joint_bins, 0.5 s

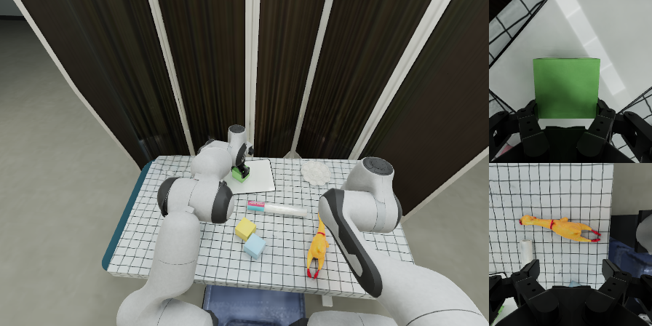R joints 0 -42 -1 -153 0 112 46, 331 -257 321, 1 1 -100, -100 3 -1, 85. L joints -11 46 1 -85 0 131 -21, 707 125 63, 0 1 -100, -57 -82 -1, 65. Camera -44 38 1094, 62 4 -78, 7 -100 0

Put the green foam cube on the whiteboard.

128 128 128 128 128 128 128 255 127 128 129 128 127 128 128 96
